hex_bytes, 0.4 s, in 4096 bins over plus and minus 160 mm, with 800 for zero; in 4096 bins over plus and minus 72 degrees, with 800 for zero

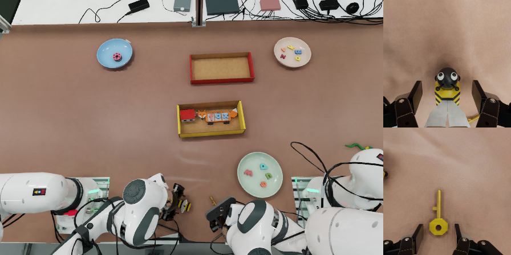R 100 921 -59, -18 94 28, 84 0 54, 49. L -70 912 -31, 29 95 -12, 36 1 93, 69. Camera 938, -2 94 33, 100 2 0

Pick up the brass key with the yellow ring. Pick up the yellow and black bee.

8008018058008008006F380280480680080080036C
